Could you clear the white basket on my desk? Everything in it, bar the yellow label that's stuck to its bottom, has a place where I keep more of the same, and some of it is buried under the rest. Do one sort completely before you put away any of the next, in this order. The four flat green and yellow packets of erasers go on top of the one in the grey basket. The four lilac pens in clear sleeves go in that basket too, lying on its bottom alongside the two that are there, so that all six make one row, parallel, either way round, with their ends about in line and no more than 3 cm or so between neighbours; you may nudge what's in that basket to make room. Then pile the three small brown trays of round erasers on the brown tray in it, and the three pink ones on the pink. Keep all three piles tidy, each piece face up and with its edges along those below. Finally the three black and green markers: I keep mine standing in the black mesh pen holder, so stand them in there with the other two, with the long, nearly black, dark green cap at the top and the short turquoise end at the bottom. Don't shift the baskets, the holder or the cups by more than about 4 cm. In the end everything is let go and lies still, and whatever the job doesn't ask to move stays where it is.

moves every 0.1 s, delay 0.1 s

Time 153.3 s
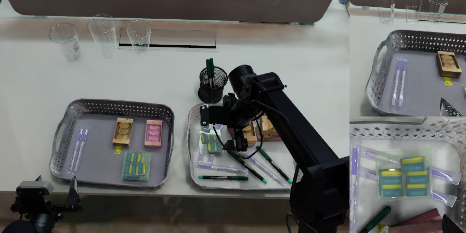C561 R533694345474597500498499600086 L424687309503524597600494498088

hold
hold
hold
hold
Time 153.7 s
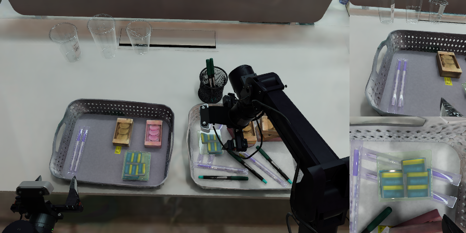C561 R533694345473596500498499600086 L424687309503524597600494498088

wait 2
R494510503499499500500
R488520506
R483533508500497500500
R482540508500496500500
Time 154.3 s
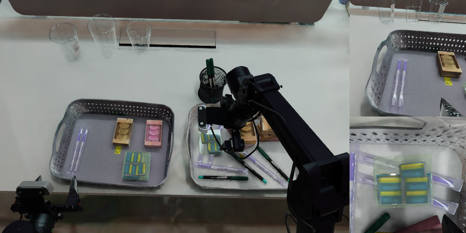C561 R531698345473596499498500600086 L424687309503524597600494498088

R489535506
R495527504
R499516503
R499512503
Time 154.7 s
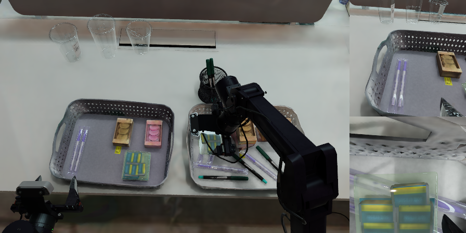C561 R527709347473596498495501600086 L424687309503524597600494498088

R499508502
R499506501
R500504501500500500494
R500504501500500500494
